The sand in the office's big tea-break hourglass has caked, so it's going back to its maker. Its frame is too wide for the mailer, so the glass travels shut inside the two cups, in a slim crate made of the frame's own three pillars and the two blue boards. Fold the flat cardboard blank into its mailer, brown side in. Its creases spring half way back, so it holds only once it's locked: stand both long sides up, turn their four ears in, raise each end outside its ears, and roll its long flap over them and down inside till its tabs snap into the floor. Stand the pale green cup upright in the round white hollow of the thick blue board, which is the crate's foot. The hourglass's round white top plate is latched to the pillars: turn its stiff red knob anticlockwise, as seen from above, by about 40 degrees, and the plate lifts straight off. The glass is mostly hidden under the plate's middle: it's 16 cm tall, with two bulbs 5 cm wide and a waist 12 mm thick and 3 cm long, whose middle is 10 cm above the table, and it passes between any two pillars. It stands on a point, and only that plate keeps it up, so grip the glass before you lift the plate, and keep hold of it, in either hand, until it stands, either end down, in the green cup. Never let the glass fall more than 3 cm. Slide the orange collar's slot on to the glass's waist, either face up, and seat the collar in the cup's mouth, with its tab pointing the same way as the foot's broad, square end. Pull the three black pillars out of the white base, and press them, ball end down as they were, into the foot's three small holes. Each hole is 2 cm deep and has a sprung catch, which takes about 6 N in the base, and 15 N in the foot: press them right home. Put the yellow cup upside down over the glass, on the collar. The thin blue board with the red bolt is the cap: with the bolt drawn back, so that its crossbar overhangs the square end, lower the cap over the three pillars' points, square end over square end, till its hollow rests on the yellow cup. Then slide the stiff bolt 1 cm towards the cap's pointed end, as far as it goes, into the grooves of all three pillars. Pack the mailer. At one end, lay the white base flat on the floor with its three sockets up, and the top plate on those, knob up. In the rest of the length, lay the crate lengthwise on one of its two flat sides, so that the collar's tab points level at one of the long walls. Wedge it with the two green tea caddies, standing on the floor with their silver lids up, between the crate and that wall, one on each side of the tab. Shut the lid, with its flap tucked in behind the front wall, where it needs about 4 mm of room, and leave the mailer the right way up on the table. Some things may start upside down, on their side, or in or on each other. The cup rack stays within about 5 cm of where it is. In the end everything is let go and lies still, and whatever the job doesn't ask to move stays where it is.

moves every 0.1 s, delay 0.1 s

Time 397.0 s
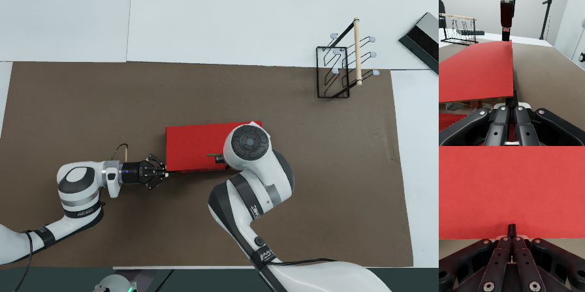C583 R517691260499600500600501505000e576594161 L468701251598517504506490401004e357610174

R501498501 L499497502
L499497502
R501499499 L499497502
R501500498 L499498502
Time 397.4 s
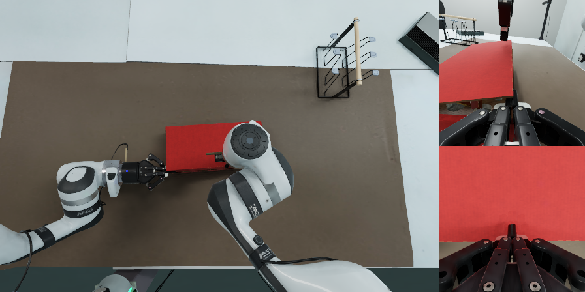C583 R517691261499600501600501505000e576594161 L468701251599517504505490401004e357610174

R501500498 L499498501
R501500498
R501500498
hold
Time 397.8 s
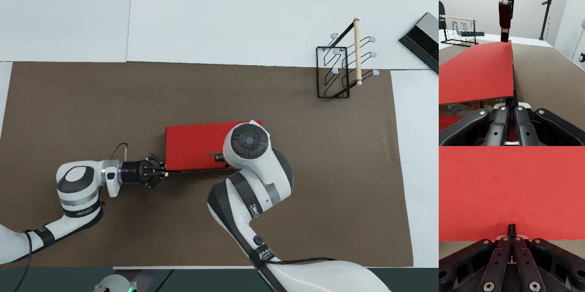C583 R517691261500600500600500505000e576594161 L468700252599517504505491401004e357610174

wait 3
R501505500
R501511500
R501514500
R501516500
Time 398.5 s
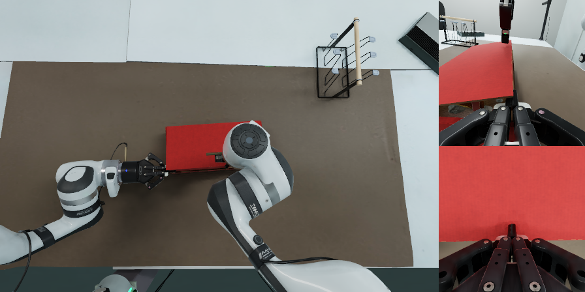C583 R517692261500600499600500505000e576594161 L468700252599517504505491401004e357610174

R500515501
R500513501
R500511501
R500510501
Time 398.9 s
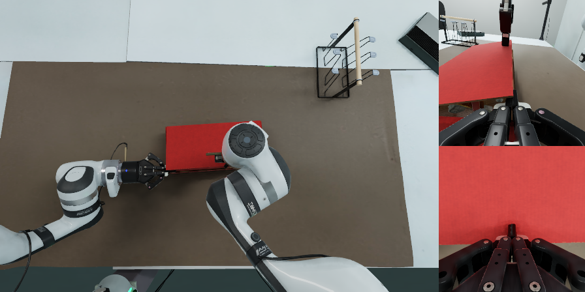C583 R517694260501600499600499505000e575595162 L468700252598517504506491401004e357610174

R501510501 L500501500500500500514
R501510501 L500501500500500500509
R501510501 L500501500500500500509
R501510501
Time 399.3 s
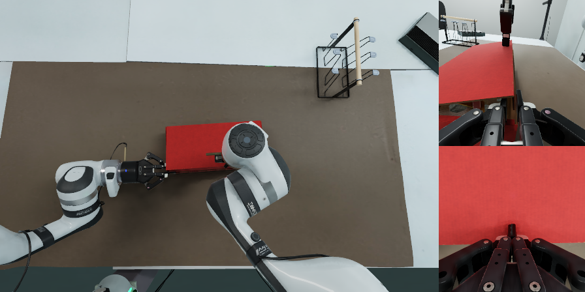C583 R517695261501600499600500505000e575595162 L467700252598517505506491401013e357610174

R501507500 L503501498
R500504500 L504501497
R501503499 L504500498
R501502499 L504499498
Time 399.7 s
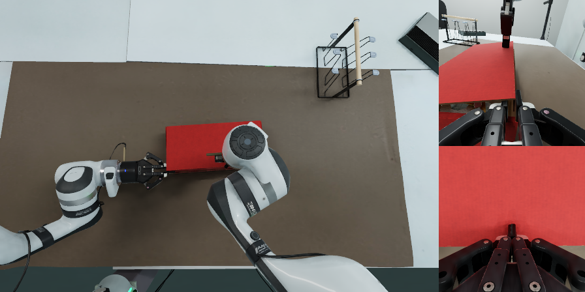C583 R517696261500600500600500505000e575595162 L467700252598517505507491401012e357610174

R501502498 L504499498
R501501498 L504499498
R501501498 L504499499
R501501498 L488498498
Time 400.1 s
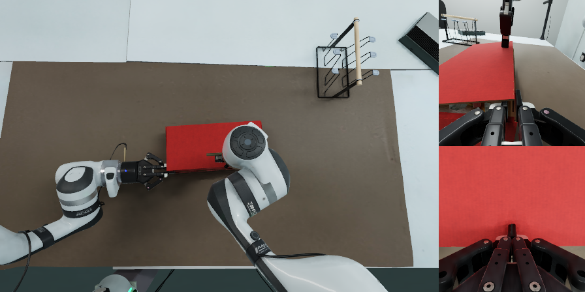C583 R517696261500600500600500506000e575595162 L467701252598517504506491401013e357609174

L472498498
L460498498
L453498498
L455498497
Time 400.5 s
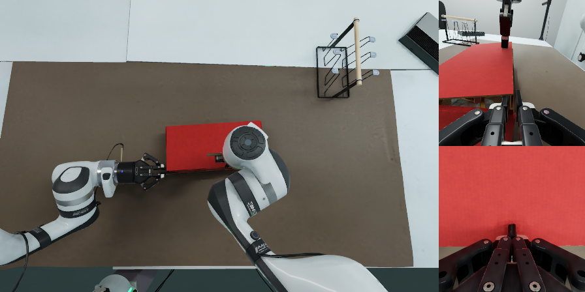C583 R517697261500600500600500505000e575595162 L461700252599516504506491401013e356609172

R499498499 L468499497
R499496500 L480502496
R498495501 L489505495498501503500
R498499501 L493506495498501503500
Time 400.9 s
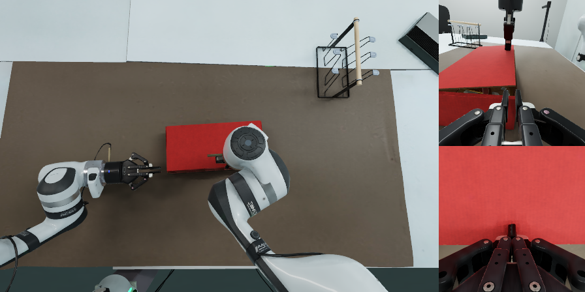C583 R518698260500600499600500505000e575595162 L455699252599515505507492401013e355607168

R498504501 L493506495498501503500
R499504502 L493506495498501503500
R500508502 L493506496
R500511502 L494504497
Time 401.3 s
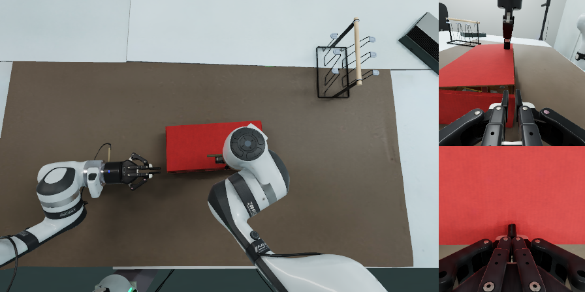C583 R517698260500600500600500506000e575595162 L454699251599517504506491401013e355607168

R500513502 L495503498
R500511502 L498502499
R500512502
R499512503
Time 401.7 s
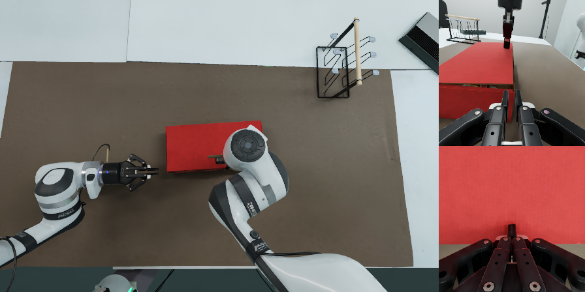C583 R518701260500600500600500506000e575595162 L453700251598517504506490401013e355607167

R499512503
R499511504
R499509504
R499507504
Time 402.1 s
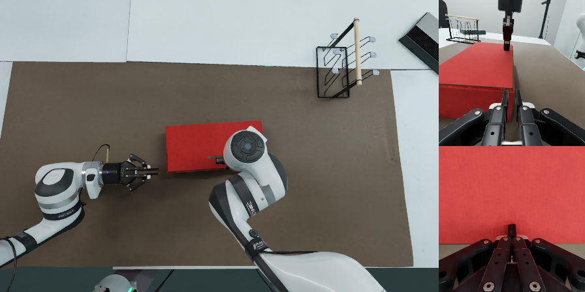C583 R518703260500600500600500506000e575595162 L453700251598517504506490401013e355607167

R499505504
R499505504
R499505504
R499505504
R499505504
R499505504
R499505504
R499505504
R499504503
R499504503
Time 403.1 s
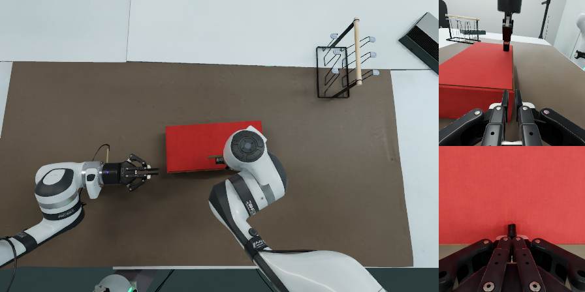C583 R518703260499600500600501506000e574596163 L453700251598518504506490401013e355606167

R499504502
R499504502
R499504502
R499504502
R499504502
R499504502
R499504502
R499504502
R499497502 L500484501
R499489502 L500469501
R499477502 L492453502500500499540
R500465501 L483444501499500500540
R509448498499499499540 L468447502499499501540
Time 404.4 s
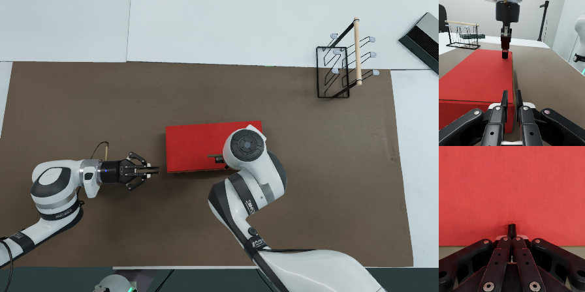C583 R517701261499600501600501506000e575596163 L453689252599515503504492400026e356603163

R519435494499500498540 L457454502498499502540
R531434490499500498540 L457467502498499503540
R542439488500500498540 L460477501498500502539
R545448486500499498540 L467485500498501502527
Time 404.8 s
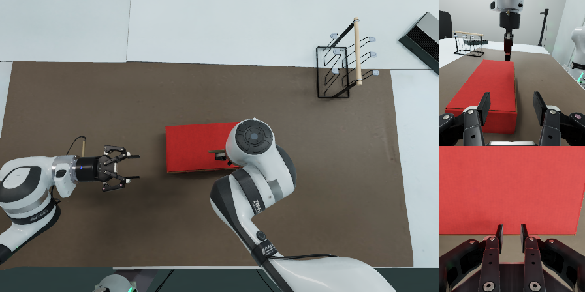C583 R520687262498600500600502505040e578593161 L441677254599516505506492401073e359598155

R550458484500499498540 L473489499498501501515
R552464481500499497535 L476491499
R552469480500500497522 L478492499
R553470478500500497509 L483495498
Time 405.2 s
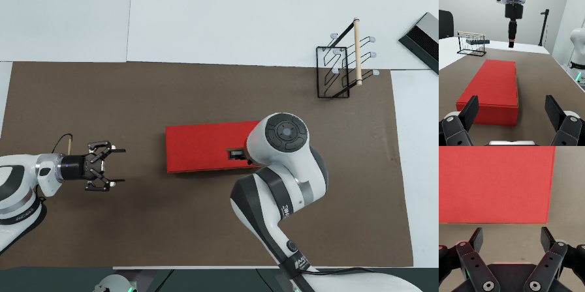C583 R531678262498600500600502505087e585589156 L435674255599516505507492401088e360597153

R555471477 L487496497
R554472477 L491498496e509495499
R550474478 L493498495
R545478478 L493499496
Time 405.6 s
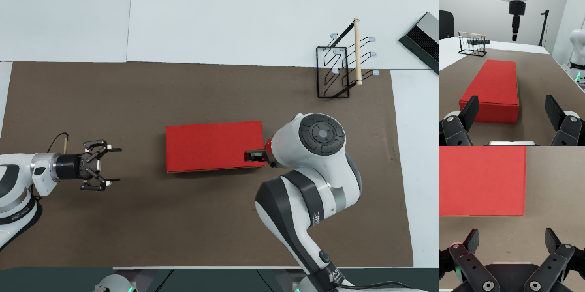C583 R544673260498600500600502505088e592586151 L434674256599516505506491401088e360596152

R539481479 L493499496
R534484481 L494500497
R527486482 L496500498
R525487483
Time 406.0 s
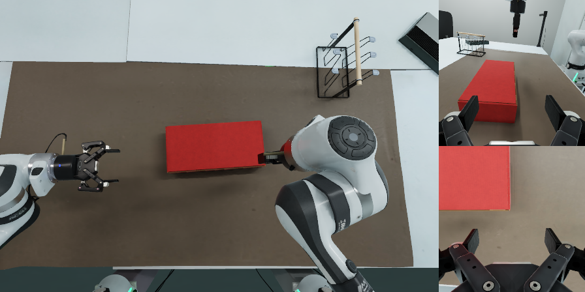C583 R551670258498600500600502505088e596585148 L432673255599516504505491401088e361596152

R524487484
R524487484
R524487484
R524487484
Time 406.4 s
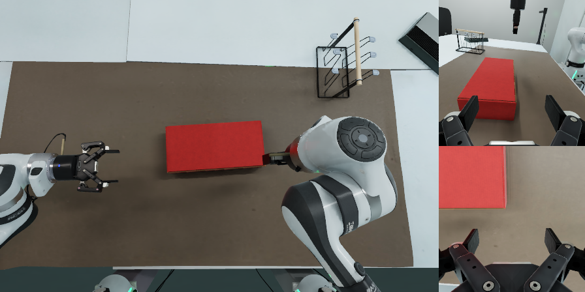C583 R553669258498600500600502505088e597585147 L432674254598518503505490401088e363595152

R524487484
R522488484
R519489484 L501499501
R516489485 L502499501
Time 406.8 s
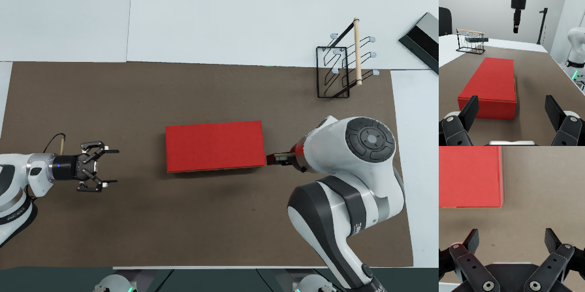C583 R556669257498600500600502505088e598584146 L432674254598518504505490401088e363595152

R515490485 L502499501
R515490486 L502499501
R512490487 L502499501
R507491490 L502499501
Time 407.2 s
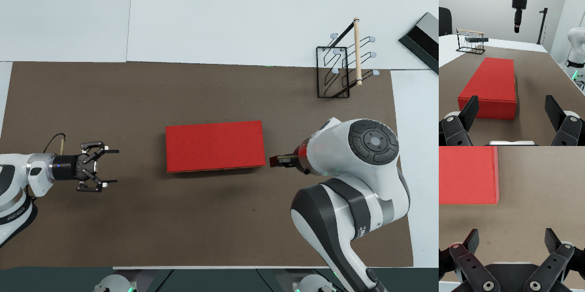C583 R559667255500600499600500506088e600584144 L432674254598518504505490401088e363595152

R502494494 L502499501
R499498497 L502499501
R498502500 L502499501
R498503502 L502499501
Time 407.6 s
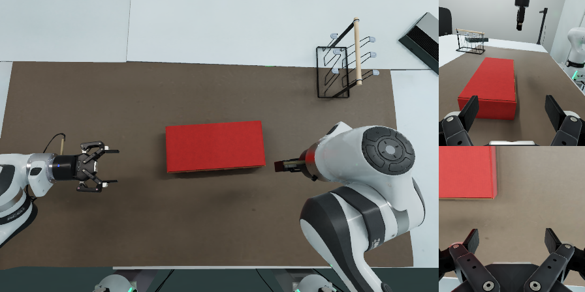C583 R560665253500600500600500507088e602583142 L432674254598518504505490401088e363595152

R498502504 L502499501
R499501505
R499501505
R499501505
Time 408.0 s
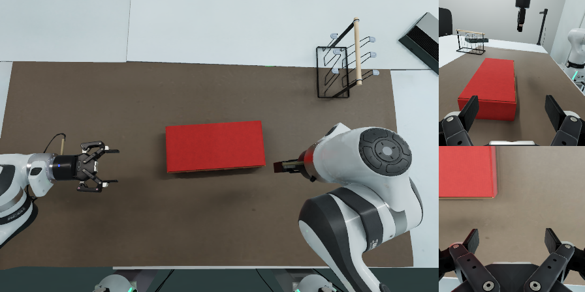C583 R560666252500600500600500506088e602583142 L432674255598517504505490401088e362595152

R499501505
R499501505
R499500505
R499500505
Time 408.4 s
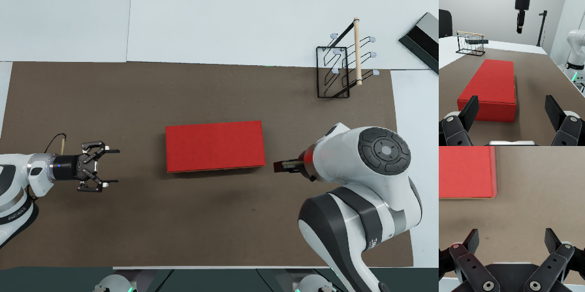C583 R560666253500600499600500506088e602583142 L432673254599516504505490401088e362595152

R499499504
R499499502
hold
hold
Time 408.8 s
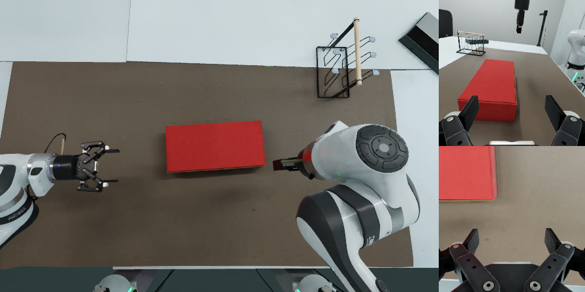C583 R559666254500600500600500506088e601583143 L432673255599516504506490401088e362595152

hold
hold
hold
hold
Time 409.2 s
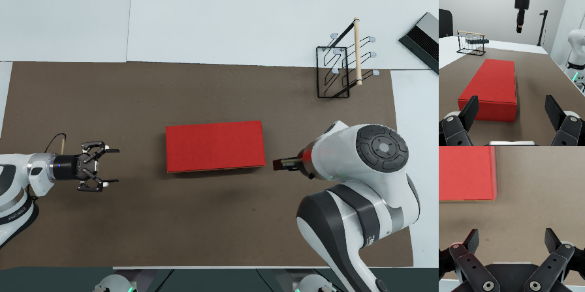C583 R559666254500600500600500506088e601583143 L432673255599516504506490401088e362595152

hold
hold
hold
hold
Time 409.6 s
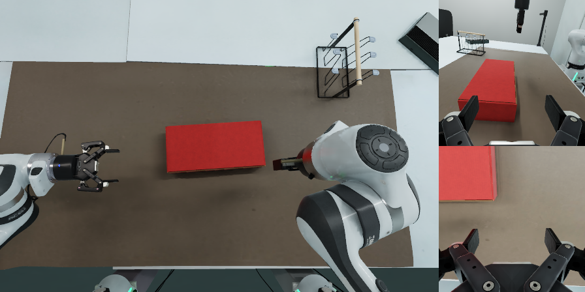C583 R559666254500600500600500506088e601583143 L432673255599516504506490401088e362595152

hold
hold
hold
hold
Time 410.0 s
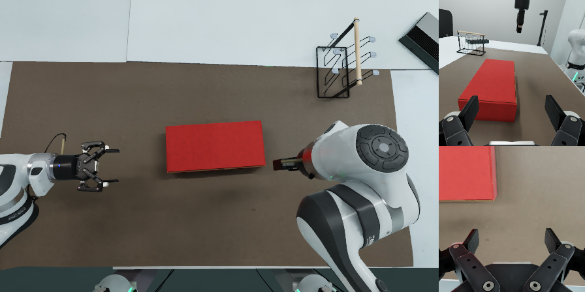C583 R559666254500600500600500506088e601583143 L432673255599516504506490401088e362595152

done
